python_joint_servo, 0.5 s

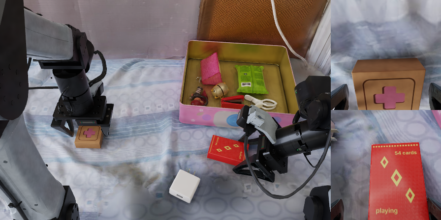R joints -4 67 21 -32 -43 -68, 180 -127 31, 20 67 -72, 94 -34 -6, 81. L joints -1 93 52 -49 0 1, 258 223 26, 0 0 -100, -3 -100 0, 81. Camera -156 51 548, 67 -2 -74, -2 -100 0
right.servo_j([-0.066, 1.176, 0.367, -0.552, -0.747, -1.182])
right.gripper.move(0.081)
left.servo_j([-0.020, 1.617, 0.910, -0.861, 0.002, 0.009])
left.gripper.move(0.081)

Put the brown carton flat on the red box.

right.servo_j([-0.134, 1.100, 0.703, -0.996, -0.716, -1.289])
left.servo_j([-0.018, 1.648, 0.915, -0.857, 0.004, 0.002])
left.gripper.move(0.071)
